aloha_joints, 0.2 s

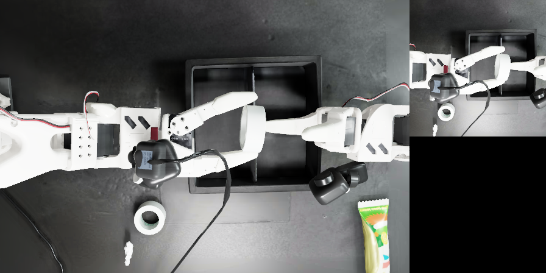R joints 0 27 45 -68 2, 3 -27 107, 1 100 3, -1 3 -100, 75. L joints 5 17 38 -53 93, -3 7 117, -4 -100 -3, -100 4 0, 47. Camera 36 62 522, -10 -3 -99, 1 -100 3
[0.094, 0.302, 0.672, -0.920, 1.622, 0.42, -0.002, 0.477, 0.789, -1.192, 0.040, 0.67]

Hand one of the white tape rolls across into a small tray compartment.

[0.095, 0.302, 0.664, -0.924, 1.622, 0.26, -0.002, 0.551, 0.692, -1.135, 0.050, 0.68]
